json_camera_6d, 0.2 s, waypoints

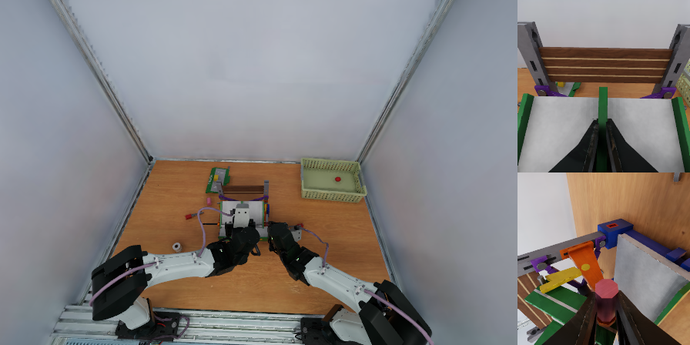R 47 202 826, -25 -29 92, -1 95 30, 16. L -63 145 796, -1 -61 79, 100 0 1, 7. Camera 895, 0 -63 -77
{"right": {"position": [0.047, 0.202, 0.826], "rotation": [0.968, -0.069, 0.243, -0.006, 0.955, 0.298], "gripper": 0.016}, "left": {"position": [-0.063, 0.145, 0.796], "rotation": [0.012, -0.794, -0.608, 1.000, 0.004, 0.014], "gripper": 0.007}}

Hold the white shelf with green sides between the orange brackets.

{"right": {"position": [0.047, 0.202, 0.826], "rotation": [0.968, -0.069, 0.243, -0.007, 0.955, 0.298], "gripper": 0.000}, "left": {"position": [-0.063, 0.144, 0.795], "rotation": [0.010, -0.804, -0.594, 1.000, 0.005, 0.010], "gripper": 0.032}}
